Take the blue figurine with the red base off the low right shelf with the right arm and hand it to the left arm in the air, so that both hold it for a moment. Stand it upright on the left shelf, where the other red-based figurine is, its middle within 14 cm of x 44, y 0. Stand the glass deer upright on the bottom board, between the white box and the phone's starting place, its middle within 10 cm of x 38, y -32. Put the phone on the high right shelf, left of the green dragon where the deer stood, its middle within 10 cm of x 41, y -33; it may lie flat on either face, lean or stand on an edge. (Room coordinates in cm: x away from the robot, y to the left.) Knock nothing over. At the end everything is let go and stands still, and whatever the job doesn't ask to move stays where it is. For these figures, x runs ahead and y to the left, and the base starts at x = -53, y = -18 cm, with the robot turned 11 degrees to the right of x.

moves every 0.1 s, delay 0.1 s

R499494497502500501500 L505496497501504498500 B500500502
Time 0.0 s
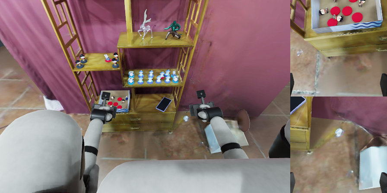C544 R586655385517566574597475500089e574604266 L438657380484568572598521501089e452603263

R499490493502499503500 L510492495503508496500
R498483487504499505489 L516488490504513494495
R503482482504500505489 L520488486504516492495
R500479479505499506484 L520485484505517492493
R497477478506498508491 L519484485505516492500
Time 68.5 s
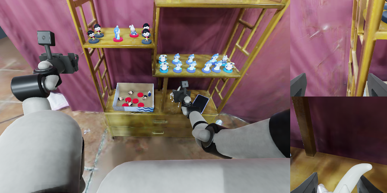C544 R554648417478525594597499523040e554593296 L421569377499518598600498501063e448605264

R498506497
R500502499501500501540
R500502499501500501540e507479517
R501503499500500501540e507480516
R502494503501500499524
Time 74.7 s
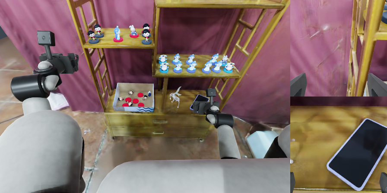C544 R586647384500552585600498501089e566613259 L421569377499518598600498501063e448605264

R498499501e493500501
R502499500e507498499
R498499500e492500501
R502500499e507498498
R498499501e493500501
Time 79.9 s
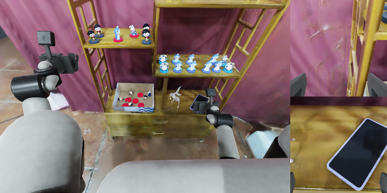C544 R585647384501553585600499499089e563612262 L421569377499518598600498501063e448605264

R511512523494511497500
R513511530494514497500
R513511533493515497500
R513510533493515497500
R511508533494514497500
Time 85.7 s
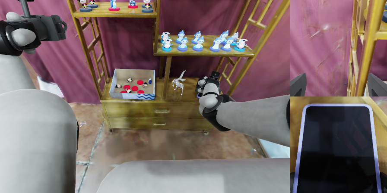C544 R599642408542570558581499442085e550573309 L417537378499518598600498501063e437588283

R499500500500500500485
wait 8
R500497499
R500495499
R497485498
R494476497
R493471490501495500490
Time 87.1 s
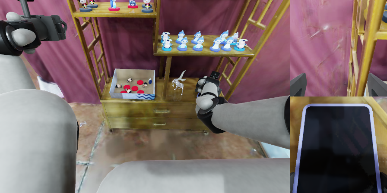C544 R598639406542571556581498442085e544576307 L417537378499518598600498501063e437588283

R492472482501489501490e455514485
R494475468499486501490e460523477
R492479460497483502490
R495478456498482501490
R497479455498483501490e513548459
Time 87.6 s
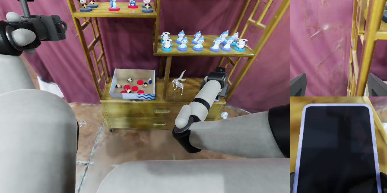C544 R594625392523573565595499467085e532588296 L417537378499518598600498501063e437588283

R499479455498483500490e532549456
R503479454497482498490
R505476454497482498490
R500472458499481498490
R498466465500483498490
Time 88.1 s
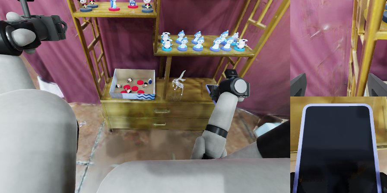C544 R593614371499575566600500501085e549604277 L417537378499518598600498501063e437588283

R497464469499484499490
R496451482502490499490
R496441485505491497490e590463471
R496449489501496497490e545460484
R496451497504497497490 L501495500
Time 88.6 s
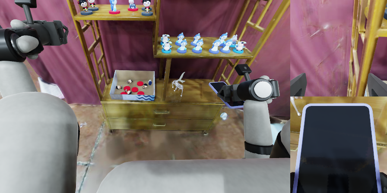C545 R595595360490572568599499516085e580600263 L422537377500519598600498500063e442587278

R498468499499501500490 L500496499
R495457502503499500490 L500502499
R496465500500500501490 L501504500
R496456504503499501490 L500503500
R495464500501500501490 L500503499
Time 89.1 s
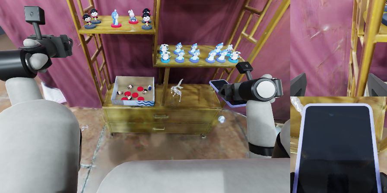C544 R593593361489572569599499516085e580599264 L420547378500518598600498500063e443591273

R495455505504499500490 L499504499
R496464501502500500490 L501505499
R496474498 L500504499
R495465501 L500504499
R494470499 L500505500
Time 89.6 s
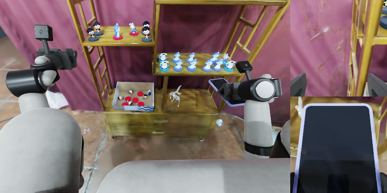C544 R592597358489571569599501515085e575603262 L420561377500518598600499500063e445599265

R498474499503499499490 L500506499
R496464502502500501490 L500504499
R495471499502501503490e478474502 L500505499
R501473500503499496490 L501504499
R495465502503500502490 L501504499
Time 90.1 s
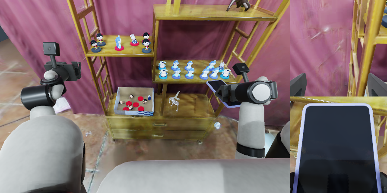C544 R591599361488569571598498518085e568606264 L422574378500518598600499500063e450603260

R498472498502501503490e468471505 L501504500
R501474499503499496490e437469510 L500507499
R495466502503501502490e453468511 L501503499
R496471498502502504490e456460511 L500502499
R500474499503499497490e448458510 L501504500
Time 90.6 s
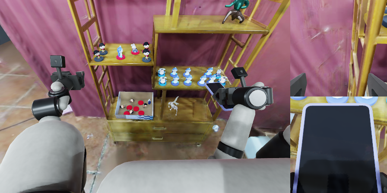C544 R588596360489569571599499517085e545602266 L417582376499518598600499501063e449601253

R495465501503499503490e441451522 L502504500
R499473497502501503490 L499504499
R500476498504501499490 L501504499
R498464501503499501490e475454511 L501505499
R499469498502500502490 L501504499
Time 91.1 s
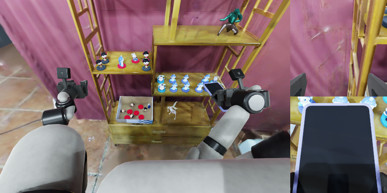C545 R585605358485567572598501519085e529602269 L417599374499518598600498501063e451607248

R499473500505501499490 L500504499
R498464502503500500490e480454510 L501504499
R498469499502500501490 L501504499
R498472501505500499490 L501504499
R499465501503500500490e485455508 L501504500
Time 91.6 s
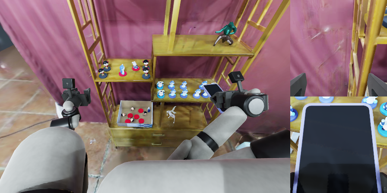C544 R586604359485564575598500520085e521594272 L418608374499518598600498501063e454605246

R499470498502500500490 L501504500
R498470502505501499490 L502504499
R499464502503500500490 L500503499
R499470499e497469499 L501504499
R499472502504500499490 L502505500
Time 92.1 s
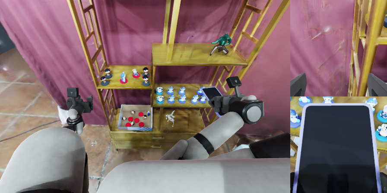C544 R591609361484563576598501520085e523595275 L423624377498518598600498502063e461608249

R499464503503499500490 L501502501
R498471500502500500490e498473497 L500504500
R499474501504501499490 L501503500
R499465502503499500490
R499470499502500500490e499472497
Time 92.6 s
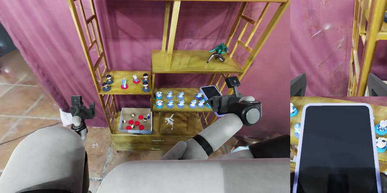C544 R588610356484562577598501520085e520593270 L421633373499518598600499501063e460606247

R499473501504501498490 L501504500
R499464503503499500490 L501503499
R500470499501500500490e499472499
R499473501503501498490 L501503499
R491466509504501499490 L502504499
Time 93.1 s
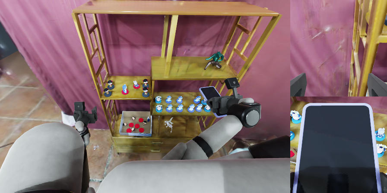C545 R586612360484559579598500520085e520596271 L421646375498518598600498502063e460608253

R485455517503500500490 L501503500
R481453529504499500490e512492503 L501503500
R482467530503500499490e517502502 L501504499
R482482528 L501506499
R487488518 L501508498
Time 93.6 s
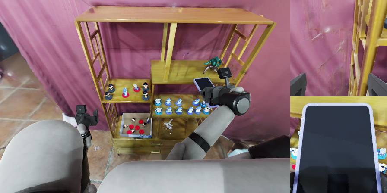C544 R575611370483558579598500520085e520603272 L419657376499518598600499501063e457613257

R489483521e515503505 L501504499
R487484525e519503508
R478481533
R485481523503499500490
R490485523501502500490e515497513
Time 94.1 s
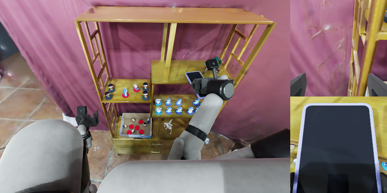C544 R567607382483558580598500521085e525603276 L419658376499518598600498501063e457613258

R490490528498504500490e519495517
R484490536497502498490
R490487525
R493488525500504500490e509488518
R494495530497506500490e511485522
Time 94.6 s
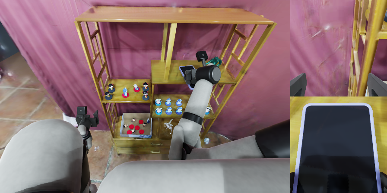C544 R562606394489562578599501514085e529598285 L419658376499518598600498501063e457613258

R489498536496505499490
R494490524499503499490
R492487522500503500490e506483517
R494491524499503499490e509482518
R495495523498503499490
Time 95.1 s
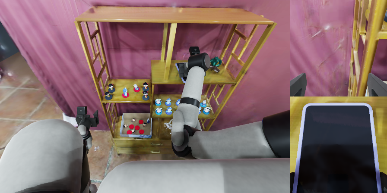C544 R557608407494568573600500508085e531591294 L419658376499518598600498501063e457613258

R498493519499503499490
R496489517501502500490e506484513
R494486513e510492508
R499492508501501499490
R502497507
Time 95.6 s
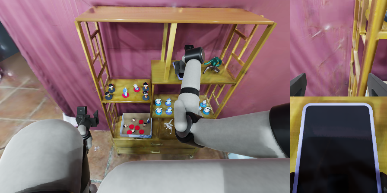C544 R556609412498570571600499504085e533585299 L419658376499518598600498501063e457613258

R498498508
R499496509e507495504
R499494509502501500490e509495505
R502495508
R501493506
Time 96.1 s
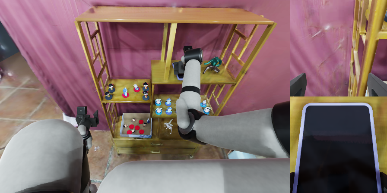C544 R555612415498571570600500503085e535584301 L419658376499518598600498501063e457613258

R501492504
R501493502
R501492502
R501493502
R502494502
R501494502
R501494502
R501495502
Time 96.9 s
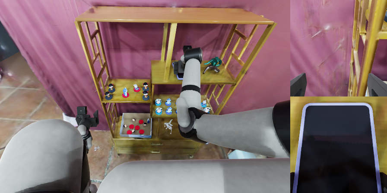C544 R555611416498571571600500503085e535583301 L419658376499518598600498501063e457613258

R500496501
R500498501
R500499500
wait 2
R500502500
R500504500
R500506500
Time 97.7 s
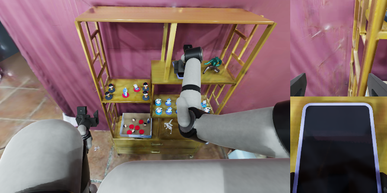C544 R555610416498570572600499503085e535583301 L419658376499518598600498501063e457613258

R499507499
R499508498e507504499
R499509498e508504499
R501510498
R500510498
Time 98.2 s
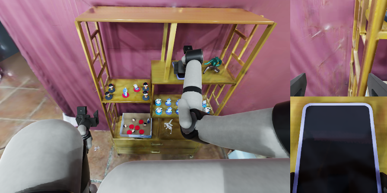C544 R555612417498569572600500503085e537584301 L419658376499518598600498501063e457613258

R499511498
R498512498
R498510497498500500514
R500500500500500500505
hold
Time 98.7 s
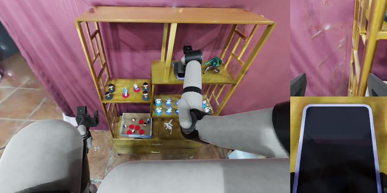C544 R555612417499568573600499503088e537584301 L419658376499518598600498501063e457613258

hold
R499504499
R499504499
R500493498
R501484497
R502479488500499500500
R502478481502498499500
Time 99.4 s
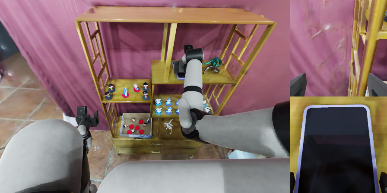C544 R555606416497568573600500504089e538586299 L419658376499518598600498501063e457613258

R506488470502499499500
R510502462500499500500
R509504464
R509500466500499499500
R506498464502497499500
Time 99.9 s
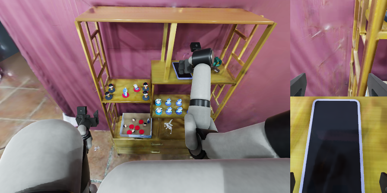C544 R558600401494564576600500507089e544597291 L419658376499518598600498501063e457613258

R507499465502498499500
R508506467500499499500
R504504471501498500500
R504503475
R503504480500499500500
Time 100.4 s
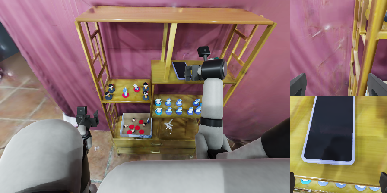C544 R562599386492561579599500510089e551606280 L419658376499518598600498501063e457613258

R500503485500498500500
R500503487
R499503489500499500500e495505490
R499503490e492504491
R499502491
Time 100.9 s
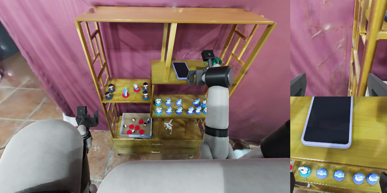C544 R563600381491560580599499512089e553609275 L419658376499518598600498501063e457613258

R499500492501499501500
R499500492
R500503493
R500502495e494501496
R499502497e493500498
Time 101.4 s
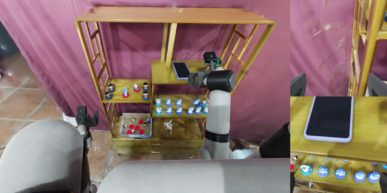C544 R564599378490559580599499512089e552610273 L419658376499518598600498501063e457613258

R497501499
R497501500
R497501500
R497501500
R498500500
hold
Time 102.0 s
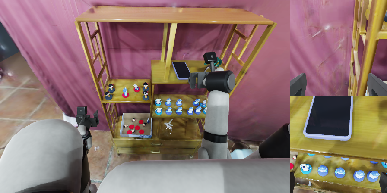C544 R563599377490559580599500512089e551610272 L419658376499518598600498501063e457613258

hold
hold
hold
hold
hold
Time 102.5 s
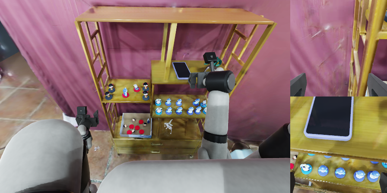C544 R563599377490559580599500512089e551610272 L419658376499518598600498501063e457613258

hold
hold
hold
hold
hold
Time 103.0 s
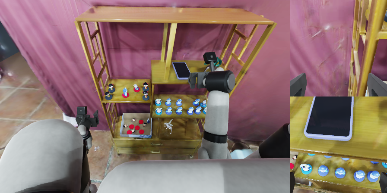C544 R563599377490559580599500512089e551610272 L419658376499518598600498501063e457613258

hold
hold
hold
hold
hold
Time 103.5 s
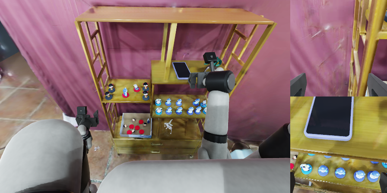C544 R563599377490559580599500512089e551610272 L419658376499518598600498501063e457613258

done
